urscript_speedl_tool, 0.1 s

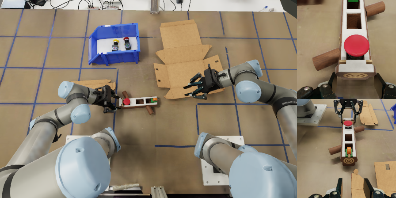R 203 785 300, -76 64 -7, -9 0 100, 36. L -159 900 269, 61 79 4, 8 -1 -100, 61. Camera 959, 1 95 31, 100 -1 0

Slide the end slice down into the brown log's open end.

speedl(in_tool([0.000, 0.000, 0.000, 0.00, 0.00, 0.00]), a=5) # right
rq_move(152) # right
speedl(in_tool([-0.013, 0.000, 0.018, 0.00, 0.00, 0.00]), a=5) # left
rq_move(194) # left
